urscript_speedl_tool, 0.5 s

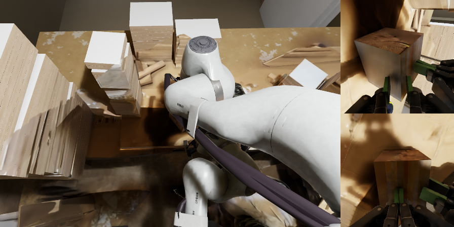R 86 704 331, 0 100 0, 62 0 -79, 1. L 123 721 283, -34 54 77, -33 -84 43, 31. Camera 822, 2 92 38, 100 -2 0

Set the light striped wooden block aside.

speedl(in_tool([-0.001, 0.000, 0.022, 0.00, 0.00, 0.00]), a=5) # right
rq_move(253) # right
speedl(in_tool([0.002, -0.020, 0.010, 0.00, 0.00, 0.00]), a=5) # left
rq_move(167) # left
